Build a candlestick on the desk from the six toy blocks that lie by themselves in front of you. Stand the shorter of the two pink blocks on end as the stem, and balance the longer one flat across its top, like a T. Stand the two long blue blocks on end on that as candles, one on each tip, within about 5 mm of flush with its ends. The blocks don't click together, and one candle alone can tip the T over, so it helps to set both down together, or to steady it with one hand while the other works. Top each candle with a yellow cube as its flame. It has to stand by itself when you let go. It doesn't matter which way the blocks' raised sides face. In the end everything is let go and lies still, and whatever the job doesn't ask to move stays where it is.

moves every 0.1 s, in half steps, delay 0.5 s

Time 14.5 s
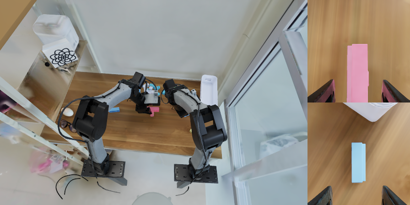C560 R541717364540590518544498410053 L494715365548588496496498400053

L478454502
L473432510
L441426529513498515500
L408428542517496534500
L381454550521496554500
L369482557522496568500
L359506554517494578500
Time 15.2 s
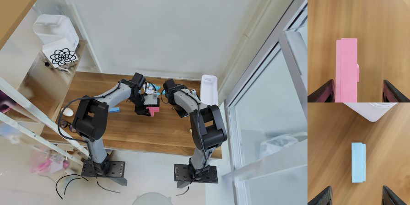C560 R541717364540590518544498410053 L491715362545589490497491400054

L353522553513492583500
L353530549507492585500
L356526546505492583500
L382510542508492567500
L404498538509492555500
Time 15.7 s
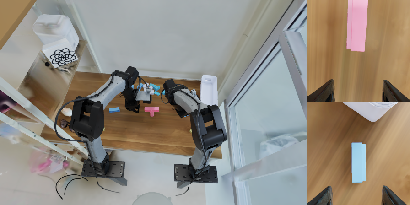C560 R541717364540590518544498410053 L472710366514599494504493400054

L437486531509494535500
L462482525508496521500
L476480520507498511500
L484480517505498506500
L486480517506498505500
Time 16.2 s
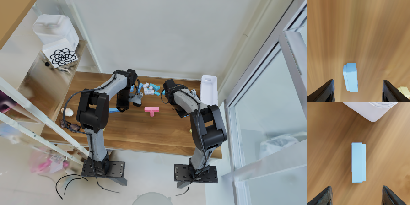C560 R541717364540590518544498410053 L449719371468594492510495401054

L489482515506498503500
L491486513
L494492505
L498494504
hold
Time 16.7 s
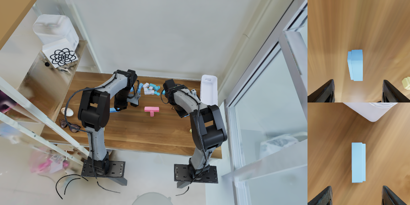C560 R541717364540590518544498410053 L446718372462592493511497401054

hold
hold
R504518500 L496516498
R510538503 L493534493
R516560499 L487558489
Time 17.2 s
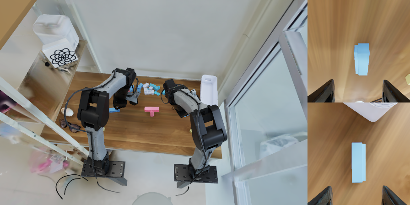C560 R541717364540590518544498410053 L445717374461592494512499401054

R518574498494500499500 L482576478494502501500
R521572494490502497500 L484570479492502503500
R521564492486502497500 L486562477490504503500
R515542493488502497500 L492544479490504503500
R513528493492502499500 L494530479492504501500
R511522493492502499500 L496522482492504501500
R511520493492502499500 L496520482492504501500
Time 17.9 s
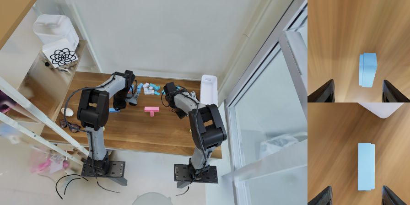C560 R541726366539590522544503410053 L443726375462593497513502401054

R510518495492502499500 L495518484492504501500
R508518495492502499500 L495518484492504501500
R506514495494502499500 L497516486494502501500
R502508498 L497512492
L500506496
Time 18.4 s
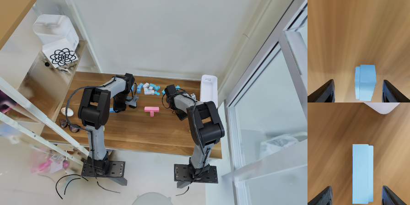C560 R542728366539590521545502410053 L443728374462592496513501401054

hold
hold
hold
hold
R500498502500500500460 L500500500500500500460
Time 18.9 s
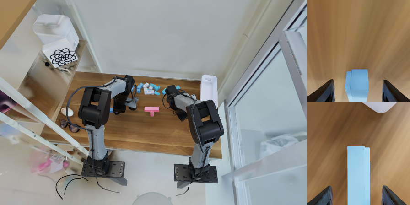C560 R543730365539590518544499410053 L442730372461592494512498401054

R500498502500500500460 L500500500500500500460
R500498504502500500481 L500500500500500500480
R500498504502500500495 L500500500500500500495
R500498502500500500494 L500500500500500500495
R500498502500500500495 L500500500500500500495
R500476504500500504505 L500480500500500496505
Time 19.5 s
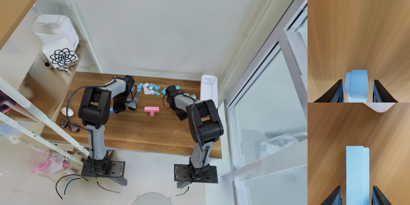C560 R543731365539590517544498410019 L442730372461592494512498401019

R500456504499502506500 L500460500501500494500
R486420503494506524500 L508422501504502474500
R471390508490512541500 L517384508510504457500
R448386516493518562500 L537370517520506433500
R430404516491524576500 L551380518523508418500
R415430503487524585500 L560404505516512409500
R408442500484526591500 L566418498510516405500
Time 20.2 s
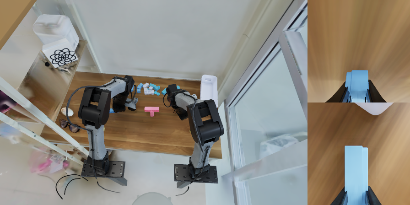C560 R544725363536593508541492409019 L440727369464593489512493401018

R404450498484526595500 L573420496513516401500
R402454497482526595500 L576416499515516399500
R400452495484526597500 L577412497517516397500
R398446497486526597500 L579412493515516397500
R398444497487526599500 L579412493515514395500
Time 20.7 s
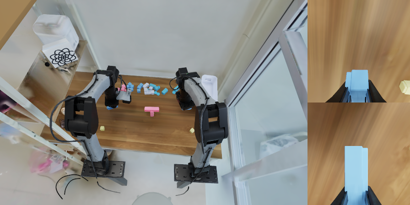C560 R536708365498600498530498405019 L444713369504600495510494401018

R398446491487526601500 L579418493515512395500
R397456487490524595500 L581438495513510401500
R395456487490522591500 L585452497510508409500
R409460480490516569500 L574466502510504431500
R424464471484510551500 L564474506510500453500
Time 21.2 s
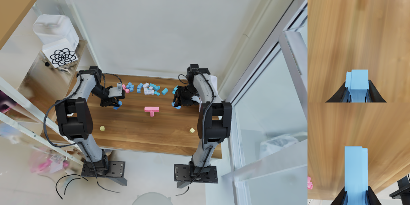C560 R522700366445583495514503401019 L453703367558581495502493400018

R446468469483504531500 L546474506511498471500
R468472473484500521500 L530474503504498480500
R482474476489500513500 L516472501501498486500
R484478481495498512500 L512474503501498488500
R486480481497498510500 L512476503501498490500
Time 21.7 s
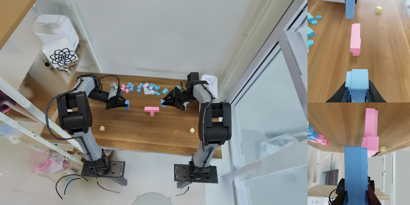C560 R507700369414551506498508400019 L465700366588547493494496400018

R486480481499496508500 L512478503501498490500
R487482485499496506500 L510480501501498492500
R493488491 L506484501
R497496494 L502488500
L502492500
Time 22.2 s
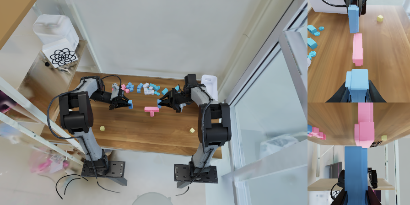C560 R505698367411546504496501400019 L468699366590543494494498400018

L500494500
L500496500
L500496500
hold
hold
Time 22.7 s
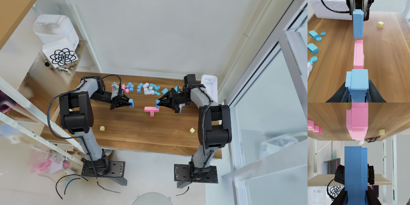C560 R503696366410543503497502400019 L469697366592539494495498400018

hold
hold
hold
R500502500 L512502499
R498506500 L526502498
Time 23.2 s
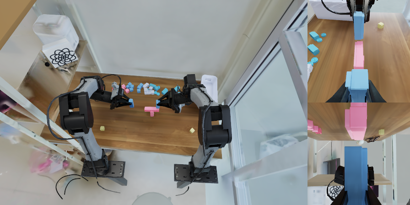C560 R503696365410543503497501400019 L469697366592539495495498400018

R496508500 L553500495
R494512499 L571500490490500499500
R496512504 L581502487484498499500
R498512504 L580506485478494498500
R499512506 L556520485472492498500
R501514506 L529530484470492499500
R501514506 L509534491474492502500
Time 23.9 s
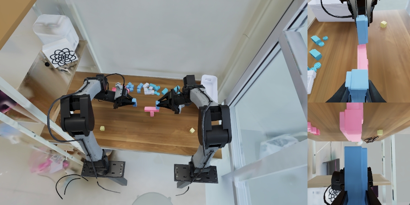C560 R503697364410543502498500400019 L476697367591541496492508401018

R501514506 L503532494482494502500
R501512506 L500526496488496503500
R501510506 L498524496490498503500
R501510506 L498522498492500501500
R501510506 L498520498494500501500
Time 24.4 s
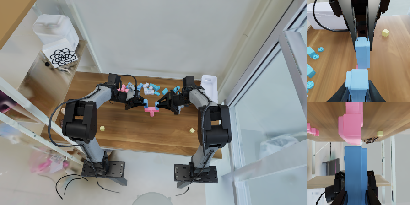C560 R502698364410543502498501400019 L488699366592539495493504400018

R501510506 L498520498494500501500
R502510504 L498520498494500501500
R502510504 L498520498494500501500
R502510502 L498516498494500501500
R500506502 L498510498
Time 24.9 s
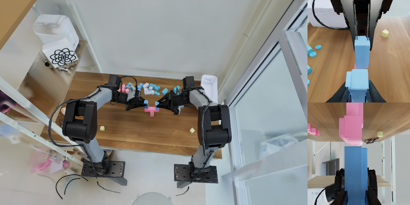C560 R502698365410543503498502400019 L488699366592539496495501400019

R500504502 L498504500
hold
hold
hold
hold
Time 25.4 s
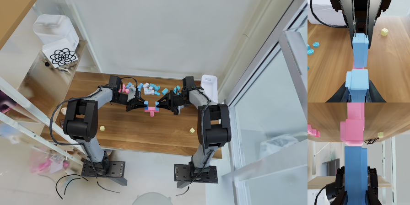C560 R502699365410543503498501400019 L488702365592539494495498400019

hold
R500500500500500502535 L500500500502500500536
R500500500500500502535 L500500500500500500536
R500500498500500502519 L500500500500500500519
hold
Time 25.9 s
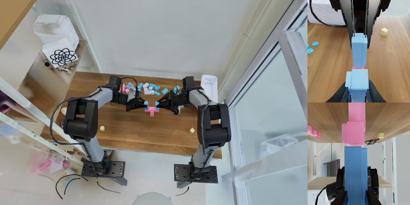C560 R502700365410544503497501400019 L488702365592539494494499400019

hold
hold
R506492501 L488492501
R512488499 L476486500
R518482500 L459472508506498503500
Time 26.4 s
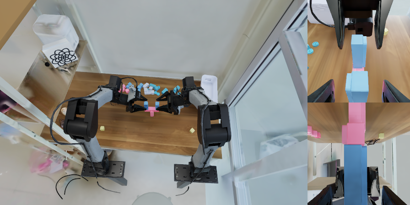C560 R502700365410544503497501400053 L488702365592539494494499400053

R526474504 L446460519514496503500
R533466511510500501500 L430466520518478522500
R537458515514500501500 L417480513521462540500
R549466508514504495500 L414492497509450555500
R560472501517508489500 L413506490495440560500
R569486490516512479500 L414524491481432561500
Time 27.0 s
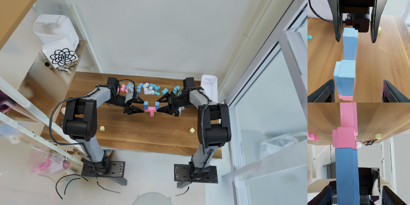C560 R505700363410544501497495400053 L481701363591542493497490401053

R576494479515516469500 L411534490475426562500
R577512465507520462500 L410532492471424560500
R578526461502524458500 L409532490467424559500
R576534458498526456500 L413534484463424557500
R578538459494528455500 L413530486465424555500
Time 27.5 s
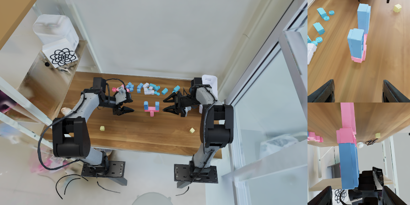C560 R514697362412547505491495400053 L468700360574565517523499403053

R580540461492530455500 L413520490465424553500
R580542463490530455500 L412512496465424551500
R580542461486530455500 L413510503464424547500
R582542461486532455500 L417508503462426543500
R582540461484532456500 L420508501460428539500
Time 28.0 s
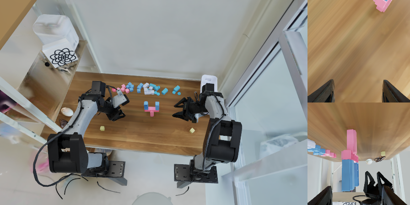C560 R527702354426565517476499403053 L453708355536591519562492422053

R582538459484530456500 L419508503461428535500
R573534464485526461500 L419510503461430529500
R567530468485524465500 L426510502462432525500
R554522475488520471500 L439506505470446521500
R546514482492516477500 L451502510478456518500
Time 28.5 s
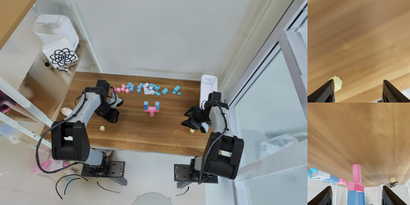C560 R540711345449583522457498410053 L439714348504599487591491460053

R535506489496512482500 L467496515493472513500
R527502494499508486500 L478494518501484512500
R520498496501504490500 L484490517505492510500
R516498497501504490500 L486490517505494508500
R516496497501504492500 L487492515505496508500
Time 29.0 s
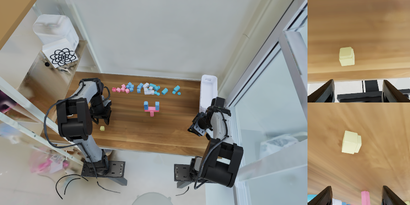C560 R548716340463591519447497415053 L429718345504592460600493494053

R514496497501502492500 L487492515505496508500
R512496499501502494500 L489494511505496506500
R508498499 L491496507504496504500
R504498498 L496498504
L498498504
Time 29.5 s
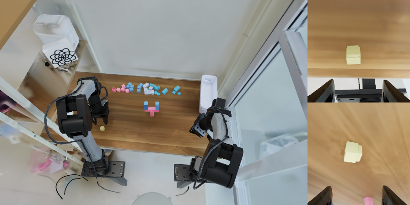C560 R550717340466592519445497416053 L427718345504591459600495500053

hold
hold
hold
R502518502502502500500 L500516496502502500500
R502536500 L501534488
